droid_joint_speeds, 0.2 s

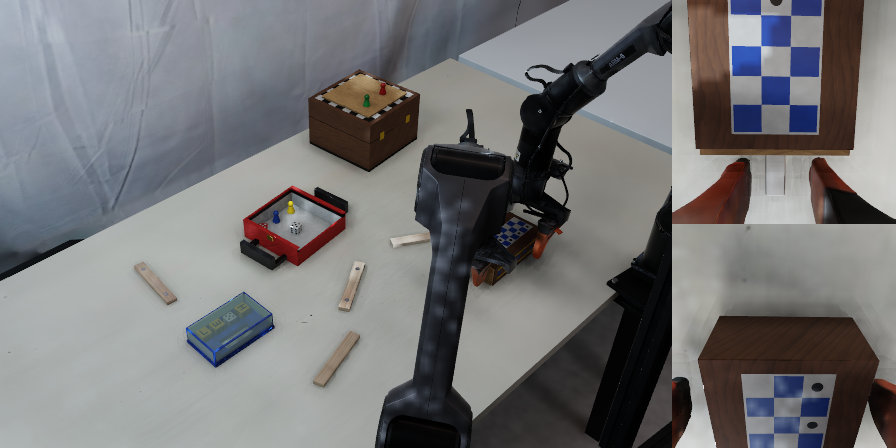R joints 14 96 -37 19 37 87, 220 -200 31, -1 18 -98, -100 -2 1, 93. L joints -49 123 -81 -11 46 39, 214 -75 28, -1 -17 -99, -100 -2 1, 30. Camera -301 715 870, 56 -54 -63, -70 -72 0

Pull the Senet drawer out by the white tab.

[0.00, 0.00, 0.00, 0.00, 0.01, 0.00, 0.07, 0.00, 0.00, 0.01, 0.00, -0.01, 0.00, 0.70]
